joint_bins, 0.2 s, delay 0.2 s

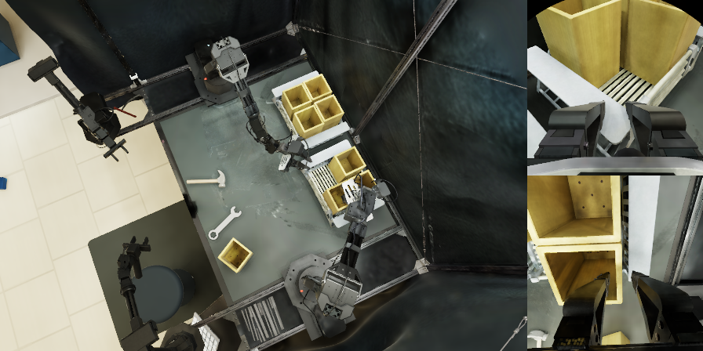R joints -48 -9 24 -2 74 43, 223 -263 157, 1 1 -100, 1 -100 -1, 26. L joints 5 21 24 111 36 -131, 176 -49 98, 62 -66 -44, -73 -68 0, 20. Camera -143 -323 1426, 10 22 -97, 91 -41 0

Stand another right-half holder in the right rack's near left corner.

144 116 134 127 135 135 188 128 128 128 128 128 128 93
